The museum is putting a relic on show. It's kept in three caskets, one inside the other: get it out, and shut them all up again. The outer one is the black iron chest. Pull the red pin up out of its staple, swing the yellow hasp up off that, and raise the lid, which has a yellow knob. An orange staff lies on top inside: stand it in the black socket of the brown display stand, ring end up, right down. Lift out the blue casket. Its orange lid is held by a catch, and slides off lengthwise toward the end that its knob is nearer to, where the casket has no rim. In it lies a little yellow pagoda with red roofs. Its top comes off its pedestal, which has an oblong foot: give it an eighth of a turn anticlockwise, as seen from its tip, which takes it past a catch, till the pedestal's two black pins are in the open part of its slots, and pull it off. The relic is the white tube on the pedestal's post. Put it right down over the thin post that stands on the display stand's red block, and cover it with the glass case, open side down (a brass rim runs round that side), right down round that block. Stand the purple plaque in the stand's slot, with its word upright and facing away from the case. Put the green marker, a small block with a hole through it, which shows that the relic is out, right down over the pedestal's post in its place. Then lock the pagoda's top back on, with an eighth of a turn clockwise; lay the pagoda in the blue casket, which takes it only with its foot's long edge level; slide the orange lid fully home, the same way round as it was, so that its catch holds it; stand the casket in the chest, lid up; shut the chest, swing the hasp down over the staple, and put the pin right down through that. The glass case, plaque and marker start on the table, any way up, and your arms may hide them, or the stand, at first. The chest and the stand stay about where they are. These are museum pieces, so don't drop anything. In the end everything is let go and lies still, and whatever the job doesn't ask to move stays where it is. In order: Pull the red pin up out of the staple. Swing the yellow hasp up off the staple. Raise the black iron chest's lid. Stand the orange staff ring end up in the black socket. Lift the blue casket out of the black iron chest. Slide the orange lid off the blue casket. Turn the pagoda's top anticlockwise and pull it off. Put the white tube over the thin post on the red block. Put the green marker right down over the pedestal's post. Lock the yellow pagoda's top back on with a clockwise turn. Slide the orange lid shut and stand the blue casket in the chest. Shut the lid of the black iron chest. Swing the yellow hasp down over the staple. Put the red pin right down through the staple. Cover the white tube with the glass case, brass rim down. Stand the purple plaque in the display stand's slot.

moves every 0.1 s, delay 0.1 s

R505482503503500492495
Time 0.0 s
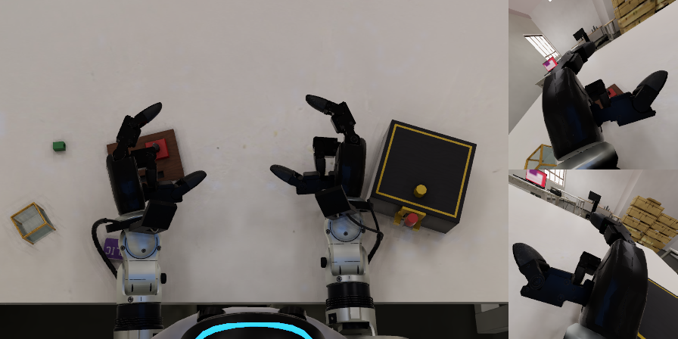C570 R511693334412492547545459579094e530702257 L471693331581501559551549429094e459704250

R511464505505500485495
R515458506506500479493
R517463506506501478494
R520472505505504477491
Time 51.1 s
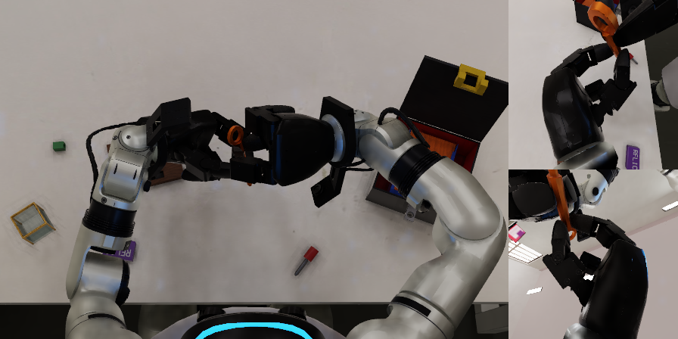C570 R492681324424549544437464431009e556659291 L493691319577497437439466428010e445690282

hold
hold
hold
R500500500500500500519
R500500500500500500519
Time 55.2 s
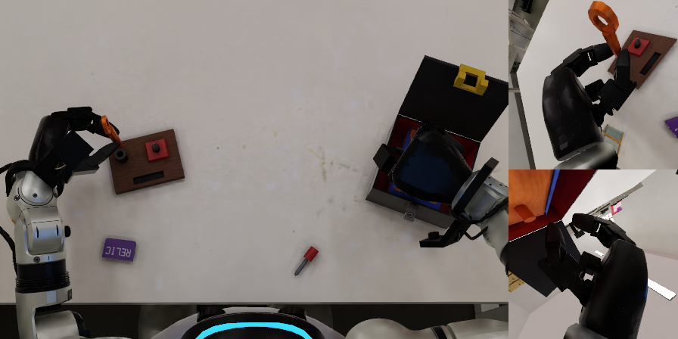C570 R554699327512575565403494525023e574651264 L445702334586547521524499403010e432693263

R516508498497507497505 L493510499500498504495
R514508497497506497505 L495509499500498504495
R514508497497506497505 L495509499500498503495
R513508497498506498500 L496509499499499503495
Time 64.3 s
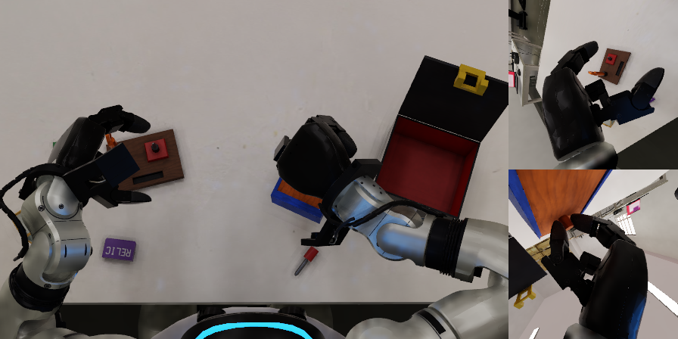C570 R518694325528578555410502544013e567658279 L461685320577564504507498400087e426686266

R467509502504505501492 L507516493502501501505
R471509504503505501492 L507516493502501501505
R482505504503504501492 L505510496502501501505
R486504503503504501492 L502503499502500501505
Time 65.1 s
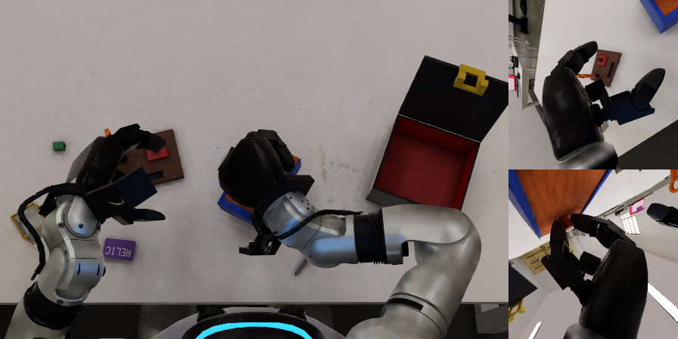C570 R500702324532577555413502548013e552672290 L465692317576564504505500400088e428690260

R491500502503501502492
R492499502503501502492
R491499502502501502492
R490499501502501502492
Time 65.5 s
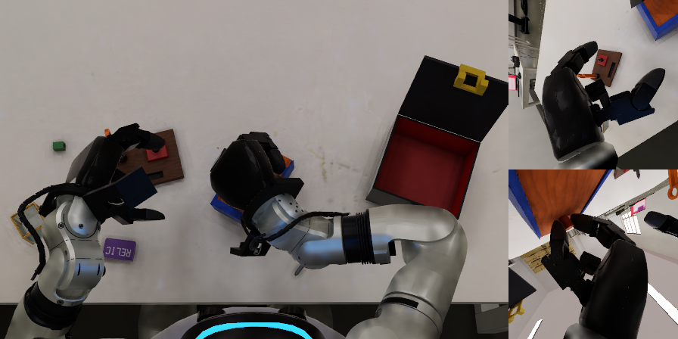C570 R498704324534577555413503549013e549674291 L464692317576565504505500400088e428690260

R492499501502501503492
R494498501502500503492
R496496501502500502492
R496495501502499502492
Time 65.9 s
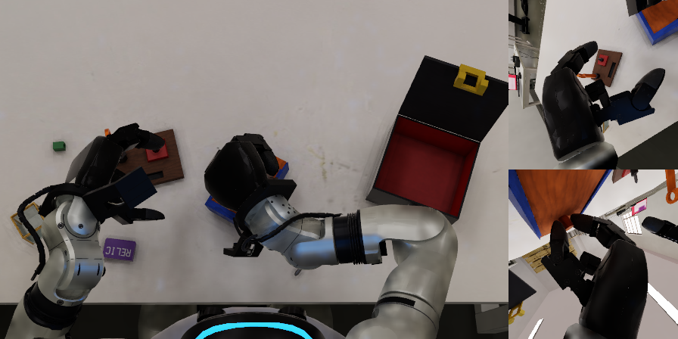C570 R496705324534577554414503550013e547675291 L464692317576565504505500400088e428690260

R497495500502499502492
R497494501502500503492
R497494501502500503492
R497494501502500502492
R497495500
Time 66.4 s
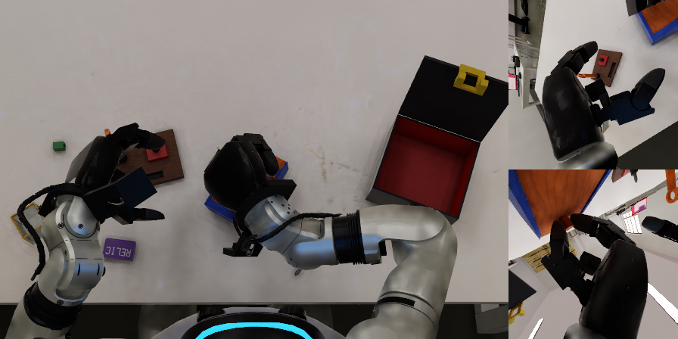C570 R496705324534577555414502550013e547675291 L464692317576565504505500400088e428690260

R498497500
R499498501
hold
hold
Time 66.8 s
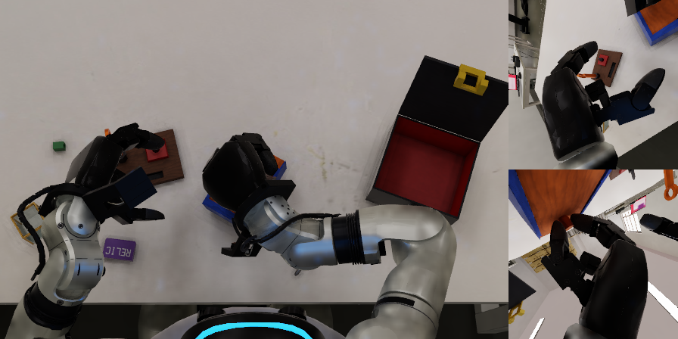C570 R495704324533577555414501550013e547675291 L464692317576565504505500400088e428690260

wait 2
R500504500498500503492
R499507501496500504492
R500510501494500505492
R501512501493501504492
R501512499495500503492
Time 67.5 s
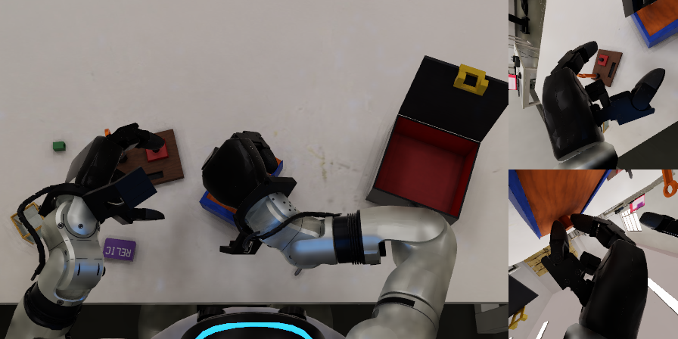C570 R494705325528580553413497550013e547676291 L464692317576565504505500400088e428690260

R502512499497501501492
R501510499
R502507499
R501505499
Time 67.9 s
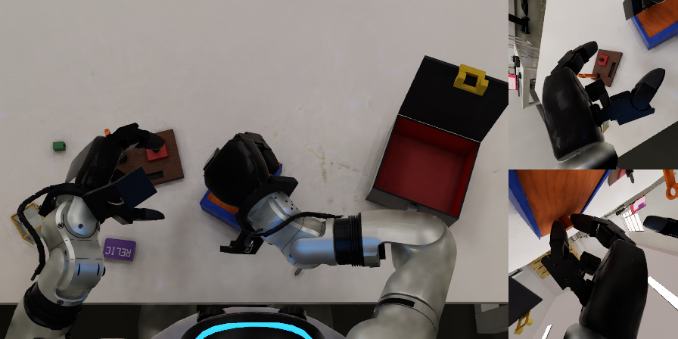C570 R494708325527582551414497550013e547677290 L464692317576565504505500400088e428690260

R501504498
R502504498
R502504498
R501504498
R501504498
R501503499
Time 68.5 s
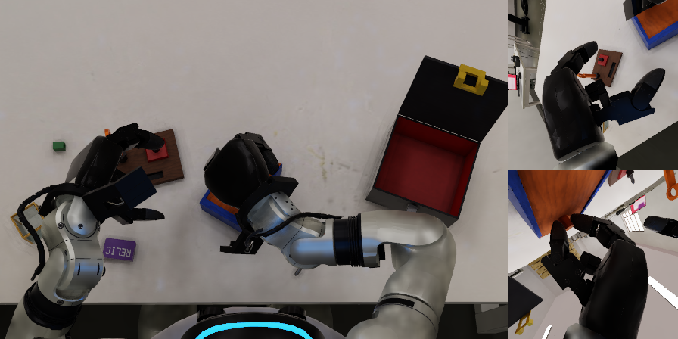C570 R494708325527582551414497550013e547677290 L464692317576565504505500400088e428690260

R501503499
R501502499
R501502499499500500524
R500501499499500500524
R500501499500500500517
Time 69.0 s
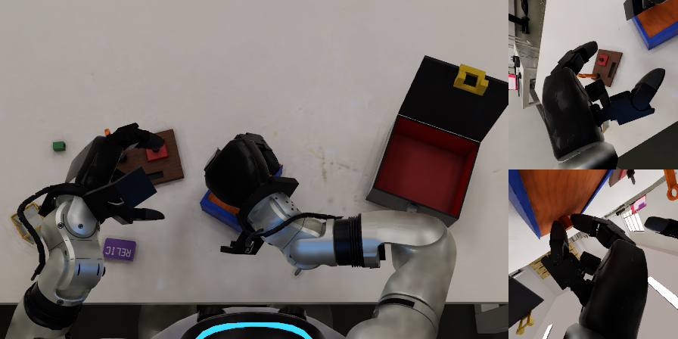C570 R495708325527582551414497550016e547677290 L464692317576565504505500400088e428690260

R500500500500500500512
R501500500500500500509
R501500500500500499507
R501500500500500499507
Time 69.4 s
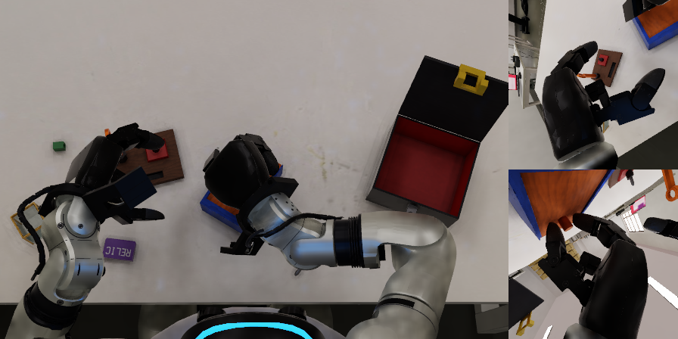C570 R494709325526582551414497550023e547678290 L464692317576565504505500400088e428690260

R501500500500500499506
R498490495499498500506
R495480490498497500506
R493475492495490502506
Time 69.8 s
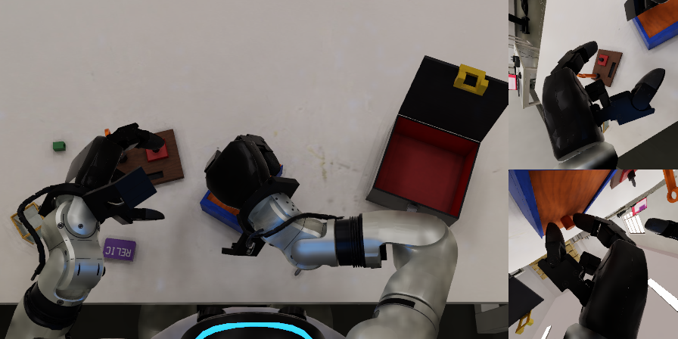C570 R495708324528582549413499550024e548676290 L464692317576565504505500400088e428690260

R494475497492485503505
R497480501490482503500
R494483499489481503500
R494487499489481504500
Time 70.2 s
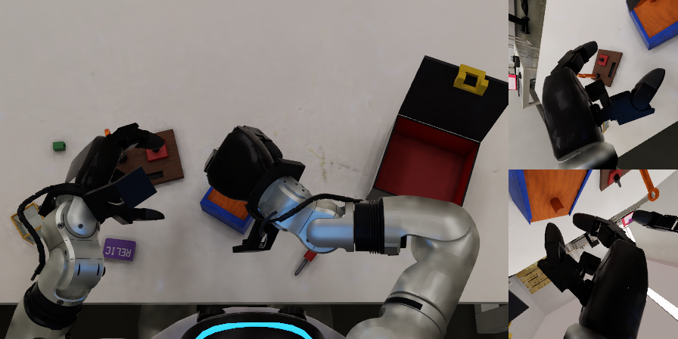C570 R495701323521587545407504536025e552669291 L464692317576565504505500400088e428690260

R495489501489482504500
R497492502489482504500
R497493503489482504500
R497495503488482504500
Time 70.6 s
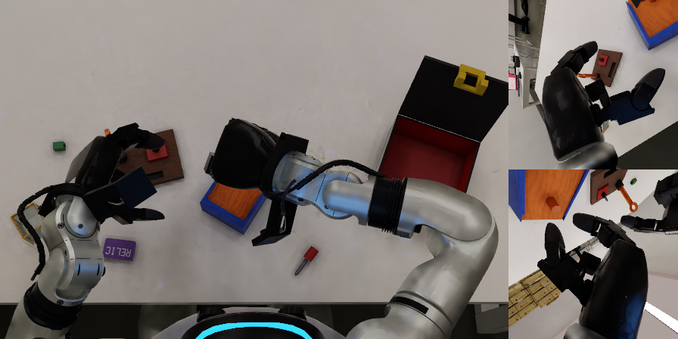C570 R495699323511593536401506514025e555662291 L464692317576565504505500400088e428690260

R497496503488483504500
R498499504488483504500
R498502503488483504500
R499503503490487504500
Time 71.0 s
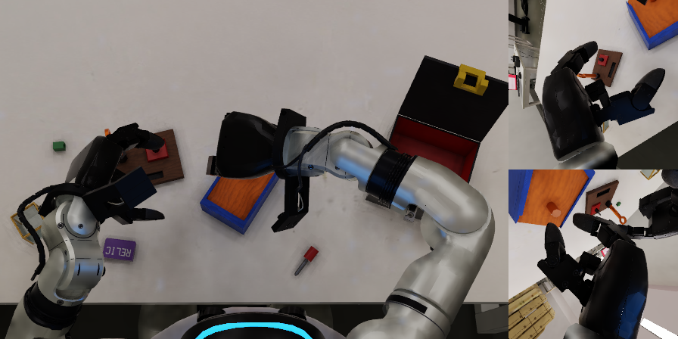C570 R495700323503597524401505491025e552659293 L464692317576565504505500400088e428690260

R499502503493491504500
R499502504494493504500
R498501505495493503500
R499499505497495502500
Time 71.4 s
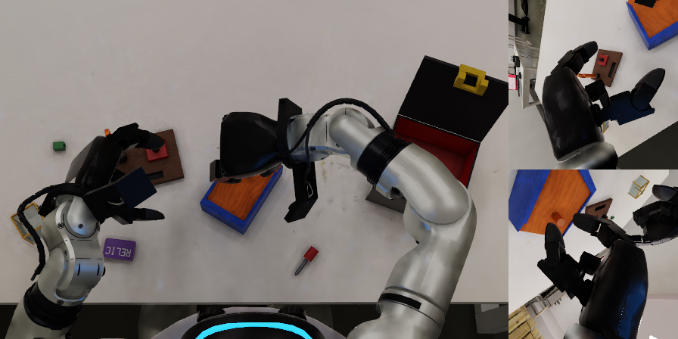C570 R495703323499599514403502477025e548659296 L464692317576565504505500400088e428690260

R499496505499498502500
R498494504
R496493504501501503500
R495493504501501503500
